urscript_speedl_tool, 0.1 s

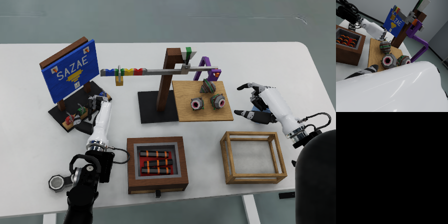R 289 715 473, -97 17 17, 7 -47 88, 55, tips -45 113 187, -44 185 202, -49 123 148, -68 130 137, -88 137 128. L -146 843 488, -69 46 56, 66 8 75, 22, tips 36 113 189, 39 172 200, 43 125 148, 65 130 140, 85 134 133. Camera 850, 11 86 51, 99 -13 0

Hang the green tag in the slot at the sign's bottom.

speedl(in_tool([0.000, 0.000, 0.000, 0.00, 0.00, 0.00]), a=5) # right
rq_move(94) # right
set_thumb([0.000, 0.000, 0.000]) # right
set_index([0.000, 0.000, 0.000]) # right
set_middle([0.000, 0.000, 0.000]) # right
set_ring([0.000, 0.000, 0.000]) # right
set_little([0.000, 0.000, 0.000]) # right
speedl(in_tool([0.000, 0.000, 0.000, 0.00, 0.00, 0.00]), a=5) # left
rq_move(255) # left
set_thumb([0.000, 0.000, 0.000]) # left
set_index([-0.001, -0.010, -0.003]) # left
set_middle([0.000, 0.000, 0.000]) # left
set_ring([0.000, 0.000, 0.000]) # left
set_little([0.000, 0.000, 0.000]) # left
